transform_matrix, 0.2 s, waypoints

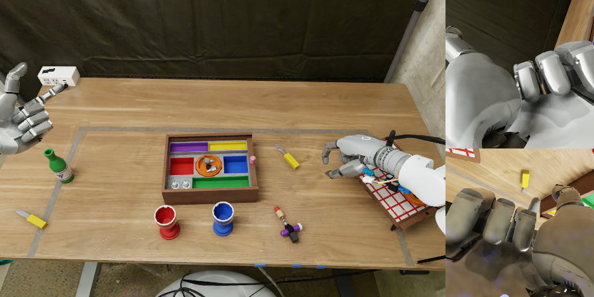R 498 -294 163, 3 27 -96, -100 4 -2, 23, tips -62 -148 226, -58 -179 227, -31 -147 129, -10 -149 125, 9 -156 118. L 525 339 441, 53 -75 40, 45 -15 -88, 95, tips -64 112 217, -67 226 217, -20 149 122, 1 151 118, 20 157 110. Camera 26 -13 889, 59 0 -80, -1 -100 0
right matrix: -0.033 -0.999 0.033 0.498 -0.961 0.041 0.274 -0.294 -0.275 -0.023 -0.961 0.163; gripper: 0.023; thumb: -0.062 -0.148 0.226; index: -0.058 -0.179 0.227; middle: -0.031 -0.147 0.129; ring: -0.010 -0.149 0.125; little: 0.009 -0.156 0.118
left matrix: -0.720 0.448 0.530 0.525 -0.644 -0.149 -0.750 0.339 -0.257 -0.881 0.396 0.441; gripper: 0.095; thumb: -0.064 0.112 0.217; index: -0.067 0.226 0.217; middle: -0.020 0.149 0.122; ring: 0.001 0.151 0.118; little: 0.020 0.157 0.110

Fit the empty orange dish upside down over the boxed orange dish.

right matrix: -0.063 -0.997 0.043 0.489 -0.970 0.072 0.232 -0.331 -0.234 -0.027 -0.972 0.163; gripper: 0.026
left matrix: -0.720 0.450 0.529 0.525 -0.644 -0.149 -0.750 0.339 -0.259 -0.881 0.397 0.442; thumb: -0.064 0.111 0.217; middle: -0.020 0.150 0.122
